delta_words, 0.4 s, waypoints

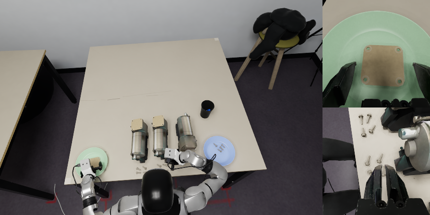R 6 1057 304, -67 74 10, 13 -2 99, 4. L -419 1136 310, -18 63 75, 97 -1 25, 81. Camera 1174, -2 85 52, 100 2 0

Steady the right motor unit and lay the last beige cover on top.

R right 59 up 71 away 104 tipnear 2 cw 7 tipright 1 open 1 L open 1
